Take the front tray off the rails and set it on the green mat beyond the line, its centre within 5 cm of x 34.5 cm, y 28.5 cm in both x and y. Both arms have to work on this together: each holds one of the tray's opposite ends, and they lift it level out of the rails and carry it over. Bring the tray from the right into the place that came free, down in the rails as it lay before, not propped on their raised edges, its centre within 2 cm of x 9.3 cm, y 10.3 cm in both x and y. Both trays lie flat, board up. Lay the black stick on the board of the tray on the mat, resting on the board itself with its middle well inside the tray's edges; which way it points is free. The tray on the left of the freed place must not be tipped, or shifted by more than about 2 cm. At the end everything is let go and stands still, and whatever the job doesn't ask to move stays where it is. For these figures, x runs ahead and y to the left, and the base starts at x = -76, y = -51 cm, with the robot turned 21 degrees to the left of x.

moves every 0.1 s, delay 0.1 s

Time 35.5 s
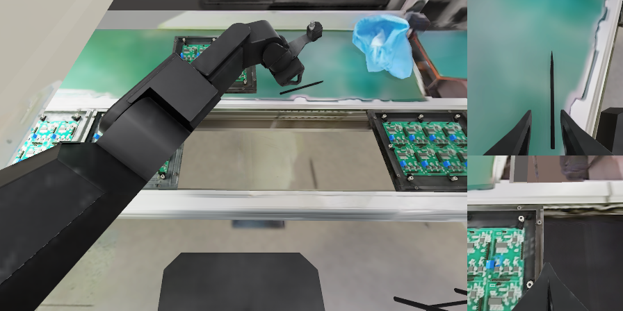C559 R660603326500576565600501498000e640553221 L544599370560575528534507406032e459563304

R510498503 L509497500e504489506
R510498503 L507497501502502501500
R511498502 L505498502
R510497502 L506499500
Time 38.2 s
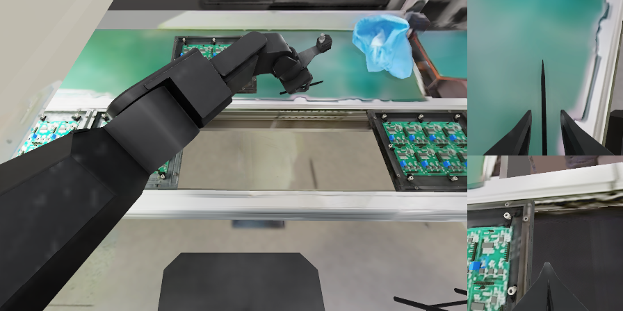C559 R663609327487575565598518500000e640555228 L551605370561574528531511406032e464558306

R496508500500501503500 L495508501
R495506501 L496506501
R495506501 L496506500
R495506501 L496505501
R496506500 L497505500
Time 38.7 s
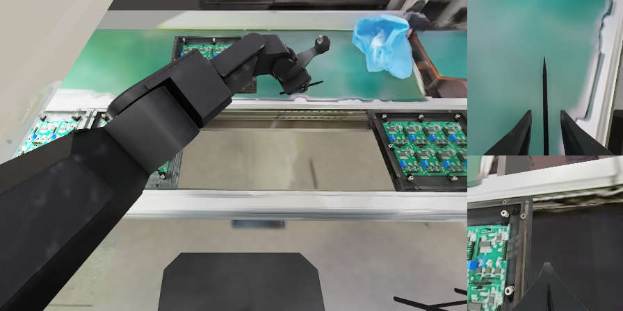C559 R663610326486575565598519499000e639555228 L550606370560575528532510406032e464558306

R497504500 L497505500
L498504500
L498504500
L498502500
L498502500
hold
R496501500 L499501501500500500469
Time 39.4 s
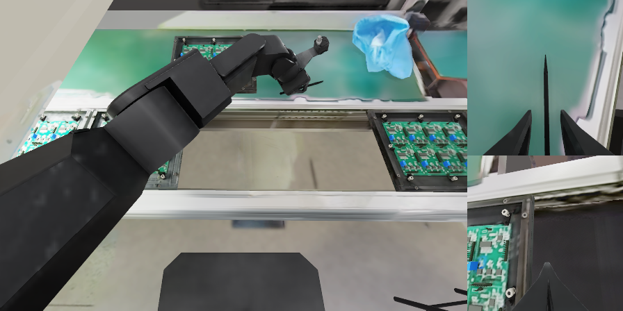C559 R663611327485574565598520499000e639556228 L550607370560575528532510406032e464558306

R492502501 L499501501499500500469
R483503502 L497500500499500501483
R477504502 L498501500
R470503502 L499491500
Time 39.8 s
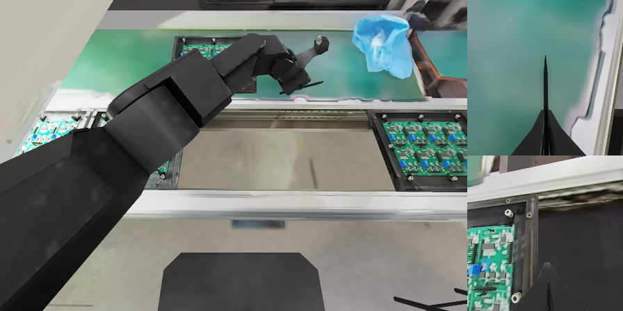C559 R660612327486575565598520497000e638557227 L550607370560575528531510406004e464558306

R464501502 L500480500
R458503502500496501500 L502467499
R458503503500496501500 L504456500502501497497
R466503502500497500500 L502456505503500496497e490487507
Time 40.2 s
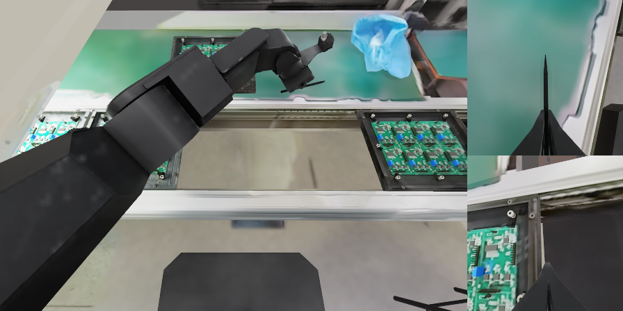C559 R651612328487574566598520496000e637560224 L550602368557578526531509405004e463558306

R462503500501496500500 L492462509503495496497e484491505
R458504499500497500500 L481472510503492500497
R452506500500496501500 L475483507502488497497
R449507501500496501500 L472491506501485496497
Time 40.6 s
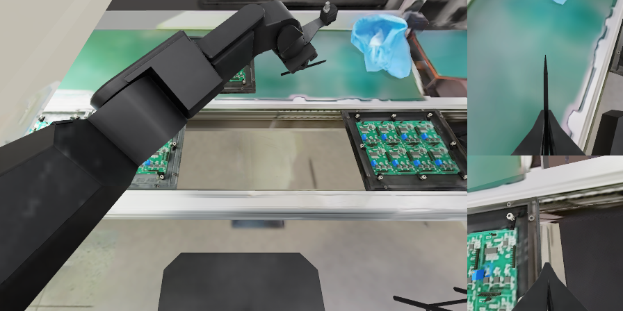C559 R640611330488574566598520495000e635564222 L546590372555576534541510410004e458556307

R450507498499497501500 L467497502500485496497
R448506496499496501500 L464496505501484496497
R449505495500495501500 L465491506502483496497
R449507496500495501500 L466492506502483496497
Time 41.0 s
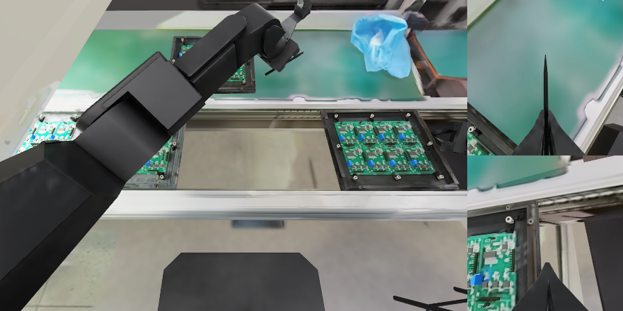C559 R626612330488574567598520495000e631570221 L533589375547575547563508423004e450564303

R451507496499496500500e484521499 L468492504502484496497
R450506496498496501500e483522501 L464494504501483497497
R448505497500497503500 L464494506501483497497
R449505499500496502500 L465495508501483497497
